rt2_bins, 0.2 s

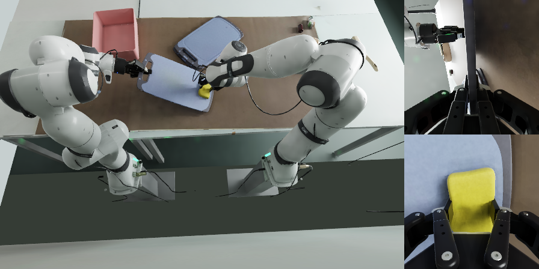R 361 -32 39, 4 38 -92, -20 -90 -38, 51. L 405 249 139, 2 -92 -39, 8 39 -92, 8. Camera -289 23 1041, 36 -2 -93, -4 -100 1

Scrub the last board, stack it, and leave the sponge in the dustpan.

0 148 183 142 128 127 128 222 128 128 128 128 128 128 254
